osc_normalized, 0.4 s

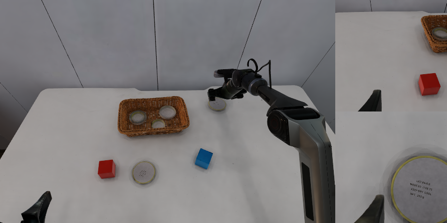R 595 -263 69, 44 4 -90, 7 -100 -1, 99. L 117 301 304, 87 -2 -50, -2 -100 0, 100. Camera 5 16 688, 64 -3 -77, -5 -100 0

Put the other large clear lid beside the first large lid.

[0.063, -0.002, -0.159, 0.000, 0.000, 0.000, -1.00, 0.000, 0.000, 0.000, 0.000, 0.000, 0.000, -1.00]
